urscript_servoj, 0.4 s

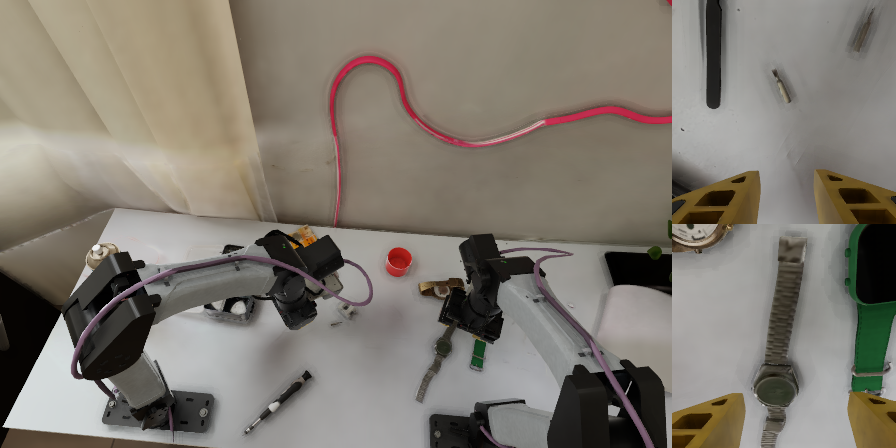R joints 11 76 46 -60 -1 30, 194 -270 66, 0 1 -100, -33 -94 -1, 52. L joints -52 98 67 -56 -2 2, 198 68 67, 6 -3 -100, -80 -60 -3, 27. Camera -95 -19 878, 53 2 -85, 8 -100 2
servoj([0.1893, 1.3332, 0.8083, -1.0483, -0.0132, 0.5247]) # right
rq_move(116) # right
servoj([-0.9016, 1.7157, 1.1735, -0.9694, -0.0328, 0.0315]) # left
rq_move(182) # left

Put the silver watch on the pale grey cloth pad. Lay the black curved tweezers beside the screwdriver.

servoj([0.3435, 1.2512, 0.7523, -1.0815, -0.0140, 0.7662]) # right
rq_move(112) # right
servoj([-0.8029, 1.8328, 1.3415, -1.0558, 0.0009, 0.2520]) # left
rq_move(183) # left
